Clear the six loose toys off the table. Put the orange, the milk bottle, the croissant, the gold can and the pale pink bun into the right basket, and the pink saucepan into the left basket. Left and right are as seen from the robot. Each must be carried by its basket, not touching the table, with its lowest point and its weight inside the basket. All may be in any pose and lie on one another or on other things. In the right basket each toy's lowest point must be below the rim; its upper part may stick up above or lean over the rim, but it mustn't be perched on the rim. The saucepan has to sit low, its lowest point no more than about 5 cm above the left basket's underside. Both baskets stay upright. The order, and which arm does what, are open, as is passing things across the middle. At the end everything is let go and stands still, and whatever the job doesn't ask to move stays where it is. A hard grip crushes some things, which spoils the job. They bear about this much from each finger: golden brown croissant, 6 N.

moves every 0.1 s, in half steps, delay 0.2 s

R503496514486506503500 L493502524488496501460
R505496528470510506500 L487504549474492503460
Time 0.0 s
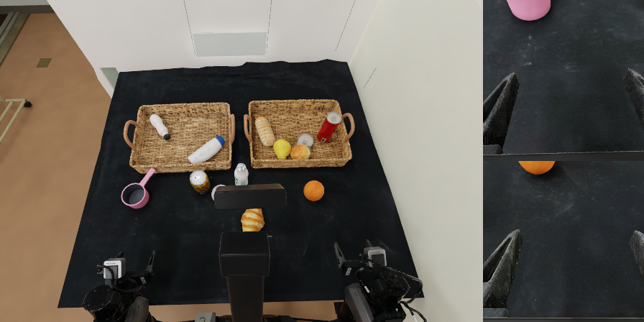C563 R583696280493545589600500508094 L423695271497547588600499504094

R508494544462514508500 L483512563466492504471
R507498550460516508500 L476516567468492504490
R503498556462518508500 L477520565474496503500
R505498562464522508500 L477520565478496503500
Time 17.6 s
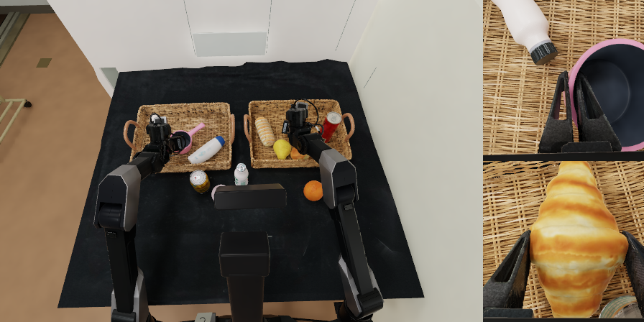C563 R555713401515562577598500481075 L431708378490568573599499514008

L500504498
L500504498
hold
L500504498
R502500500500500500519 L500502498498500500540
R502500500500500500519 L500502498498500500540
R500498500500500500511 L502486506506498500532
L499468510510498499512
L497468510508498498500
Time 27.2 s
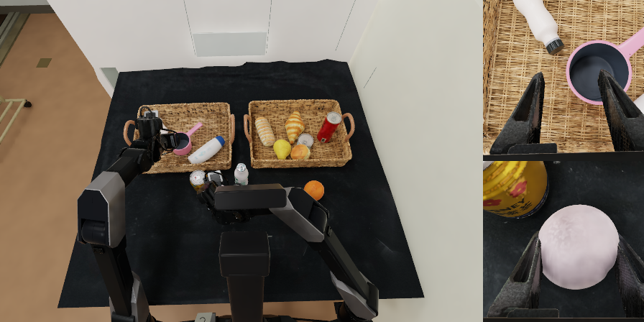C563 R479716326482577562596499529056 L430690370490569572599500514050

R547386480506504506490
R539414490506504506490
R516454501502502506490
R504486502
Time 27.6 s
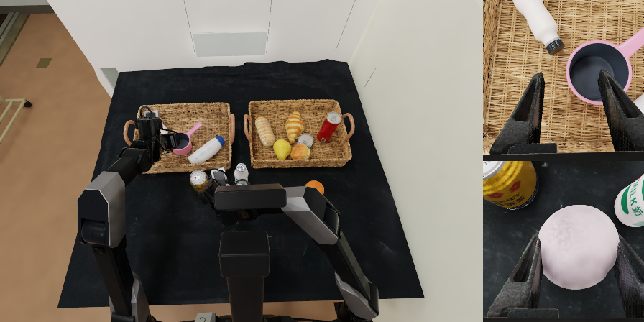C563 R484705323484577561596498528056 L430690370490569572599500514050

hold
R500496500
hold
R524480495
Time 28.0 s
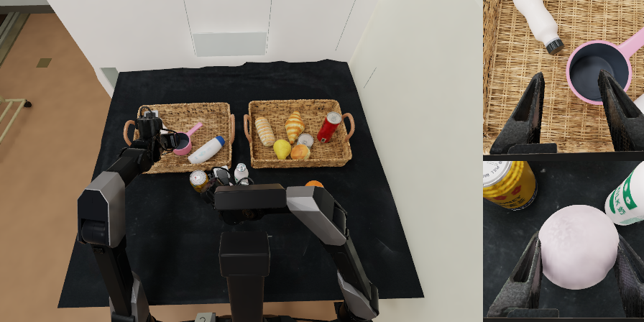C563 R485700322482576562596500528056 L430690370490569572599500514050

R549466491502502500490
R568454496
R572452502504506504490
R574456510504508504490
R575462514502506502490
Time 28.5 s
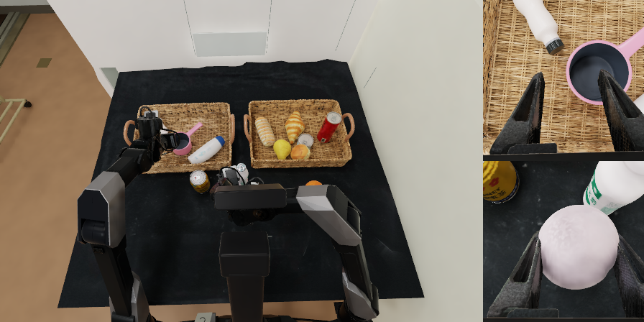C563 R494696321483576562596499527056 L430690370490569572599500514050

R577468520502506502490
R579472524502508502490
R577476528502508502490
R574478532502506502490
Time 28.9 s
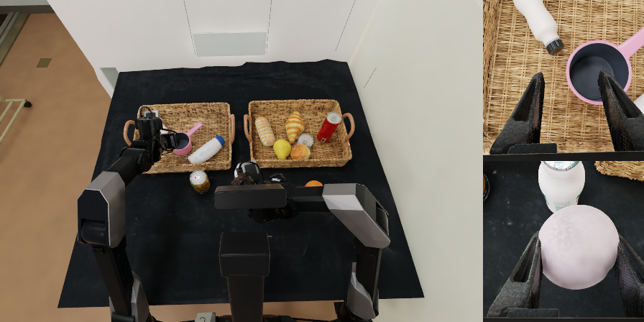C563 R508690323485576564597499523056 L430690370490569572599500514050

R574482536502508502490
R572484540502508502490
R570486542502508502490
R570488542502508502490
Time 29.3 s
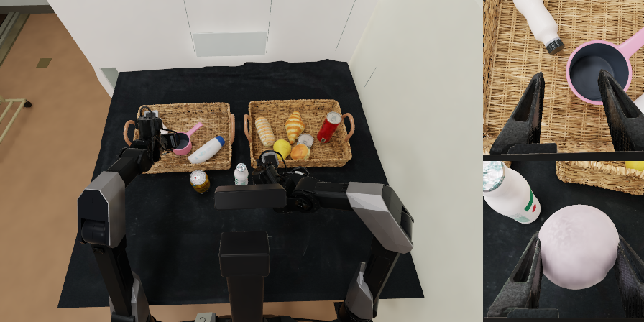C563 R521688330488576564598499520056 L430690370490569572599500514050

R570490544502508500490
R568492546502508500490
R566496546500506500490
R566498548500506500490
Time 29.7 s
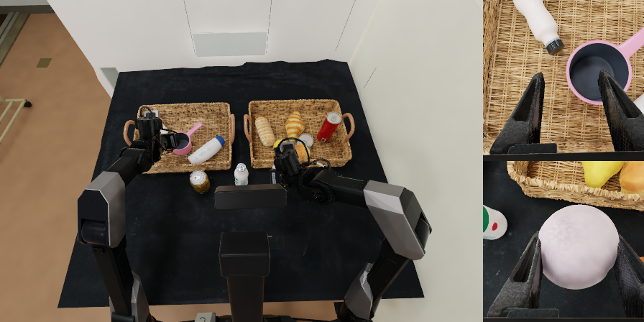C563 R534687338490576564599499516056 L430690370490569572599500514050

R565498550502508500490
R564500547502508500490
R562504547502508500490
R561508549502506500490
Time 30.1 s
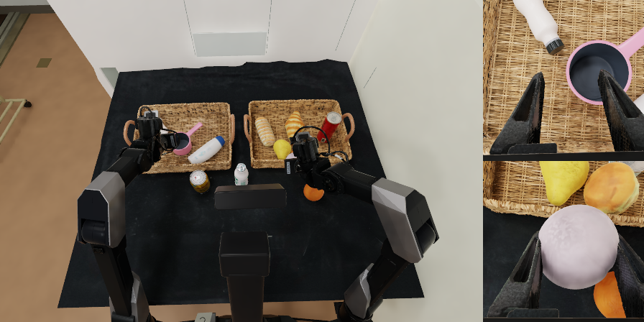C563 R546688347492577564599500513056 L430690370490569572599500514050

R561512549500506498490
R562518547498506498490
R560524545498506498490
R562530543498506498490
